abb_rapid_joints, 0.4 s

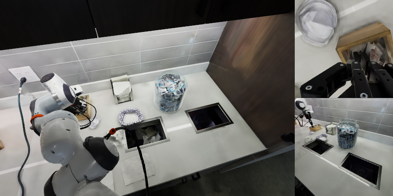R joints 39 54 -22 -58 11 112 43, 713 322 72, 7 -11 -99, 37 92 -8, 9. Camera 143 -2 855, 60 -13 -79, -20 -98 0
MoveAbsJ [39.0,54.3,-22.2,-58.5,10.6,112.4,43.2], vmax, fine, tool0;
g_MoveTo 9.4;

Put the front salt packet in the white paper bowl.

MoveAbsJ [38.6,54.3,-22.3,-55.9,10.5,110.0,43.2], vmax, fine, tool0;
g_MoveTo 0.0;
